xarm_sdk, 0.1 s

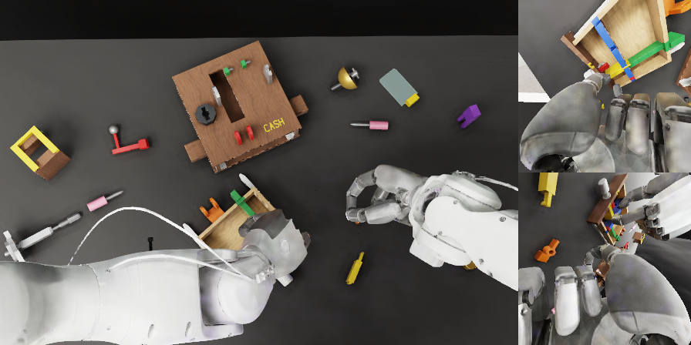R 405 -166 79, -21 67 -71, -69 41 59, 0, tips -42 -88 187, -40 -93 187, -23 -75 100, -5 -78 94, 15 -85 83. L 353 -48 58, 17 7 -98, 67 -74 6, 15, tips -39 85 193, -38 107 192, -17 77 102, 2 78 96, 21 80 84. Camera 260 -6 1026, 23 -3 -97, -11 -99 0
right.set_servo_cartesian([405.0, -166.3, 79.5, 140.2, 21.9, -138.3])
right.set_gripper_position(0)
right.move_thumb(-41.9, -88.0, 187.3)
right.move_index(-39.7, -93.0, 186.6)
right.move_middle(-23.3, -75.0, 99.7)
right.move_ring(-4.6, -78.2, 94.3)
right.move_little(15.0, -85.1, 83.4)
left.set_servo_cartesian([352.5, -48.1, 58.4, 176.4, -10.2, 42.6])
left.set_gripper_position(132)
left.move_thumb(-39.0, 84.9, 192.5)
left.move_index(-38.0, 106.7, 191.7)
left.move_middle(-16.9, 76.6, 102.1)
left.move_ring(1.9, 78.5, 95.6)
left.move_little(21.4, 80.2, 84.4)

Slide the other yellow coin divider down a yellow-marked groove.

right.set_servo_cartesian([405.1, -166.4, 79.5, 140.3, 21.9, -138.2])
right.move_thumb(-42.1, -87.6, 187.6)
right.move_index(-39.6, -92.8, 186.5)
left.set_servo_cartesian([352.5, -48.3, 70.9, 176.3, -10.3, 42.8])
left.set_gripper_position(154)
left.move_thumb(-38.8, 85.3, 192.3)
left.move_index(-37.9, 106.4, 191.5)
left.move_middle(-16.9, 76.5, 102.2)
